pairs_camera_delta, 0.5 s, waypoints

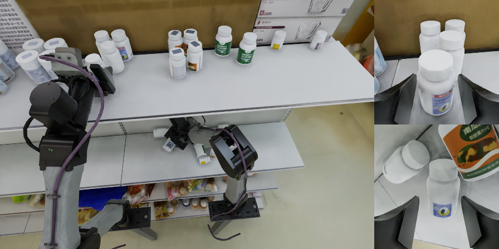R -75 83 989, -29 8 95, 76 63 17, 63. L -253 -158 551, 4 -91 40, 100 3 -3, 61. Camera 911, -1 -57 -82

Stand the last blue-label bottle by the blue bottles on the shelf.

R: position x=-13 y=+7 z=+23 rotation rx=+0.1 ry=-0.5 rz=+0.3 grip=+1 | L: position x=+1 y=+1 z=-9 rotation rx=+1.0 ry=-0.1 rz=+0.1 grip=+3
